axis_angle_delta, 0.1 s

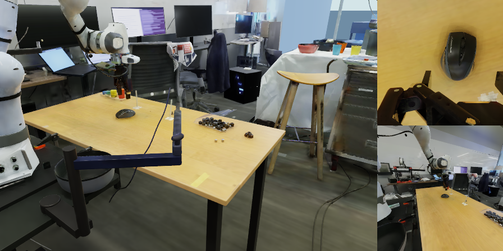R 561 78 103, -1 -1 -100, 27 96 -1, 83. Camera -316 -940 501, 75 53 -39, 58 -81 0

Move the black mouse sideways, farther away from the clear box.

position: 0.9 0.6 -1.2; rotation: 0.41 -0.38 -0.83 1.3
